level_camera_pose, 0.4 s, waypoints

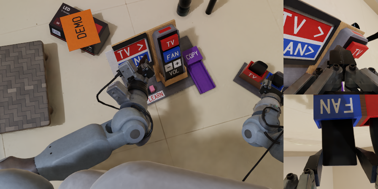R 494 1043 321, 50 51 70, -82 3 57, 51. L 12 937 369, 15 50 85, 74 -63 23, 0. Camera 1190, 0 97 25, 100 0 0
R624761330550551570418503557051 L503734342515550585574437523000

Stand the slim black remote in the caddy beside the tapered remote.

R623761330550551570418502557066 L505738342514557581576441528015
